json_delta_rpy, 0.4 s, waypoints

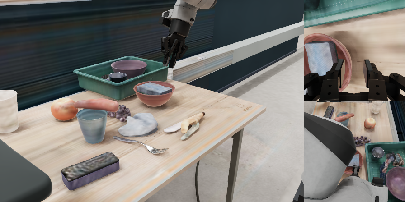R 609 -255 126, 6 39 -92, -20 -90 -39, 27. Camera 23 597 409, 57 -72 -40, -79 -62 0

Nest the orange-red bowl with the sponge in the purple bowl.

{"arm": {"position": {"x": -23.1, "y": 18.4, "z": -9.3}, "rotation": {"roll": 0.2, "pitch": -0.8, "yaw": 6.7}}}
